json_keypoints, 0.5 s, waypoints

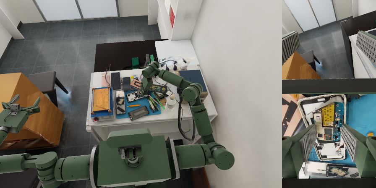R 556 -82 46, 4 27 -96, -99 -9 -6, 41. L 340 511 444, 94 1 -35, -10 -95 -29, 85. Camera -123 -32 1125, 53 -4 -85, -9 -100 -1
{"right": {"points": [551.3, -113.6, 161.7, 586.4, -78.8, 48.2, 525.4, -84.2, 44.2]}, "left": {"points": [227.3, 510.1, 486.4, 334.3, 461.1, 428.9, 344.7, 561.3, 459.0]}}

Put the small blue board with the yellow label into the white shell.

{"right": {"points": [561.0, -114.6, 161.1, 588.9, -74.6, 48.1, 535.1, -85.6, 44.3]}}
